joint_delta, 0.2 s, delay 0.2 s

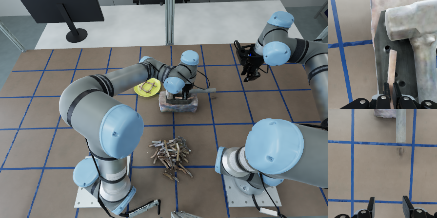R joints 73 -101 107 -97 -87 -110, 438 -351 286, 1 3 -100, 100 6 1, 42. L joints -123 -109 -99 -61 89 -116, 417 -60 140, 0 0 -100, 99 -16 0, 9. Camera -130 40 975, 49 2 -87, -1 -100 -3

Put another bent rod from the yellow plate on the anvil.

R500500500500500500501 L498495493512500498521
